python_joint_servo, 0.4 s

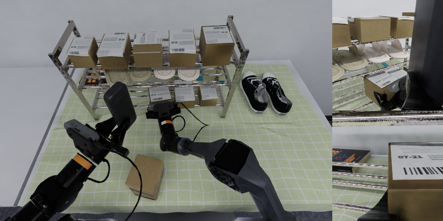R joints 49 132 -81 51 -52 -31, 484 52 132, 97 19 -13, 19 -98 -2, 77. L joints -33 45 -29 0 -13 0, 257 142 337, 85 -53 1, -53 -85 0, 24. Camera -5 7 749, 58 3 -82, 0 -100 -3
right.servo_j([0.849, 2.305, -1.421, 0.884, -0.900, -0.546])
right.gripper.move(0.077)
left.servo_j([-0.582, 0.783, -0.501, 0.007, -0.235, -0.008])
left.gripper.move(0.024)

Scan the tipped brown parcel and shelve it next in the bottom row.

right.servo_j([0.848, 2.453, -1.660, 1.015, -0.924, -0.687])
right.gripper.move(0.060)
left.servo_j([-0.559, 0.788, -0.488, 0.062, -0.240, -0.063])
left.gripper.move(0.000)
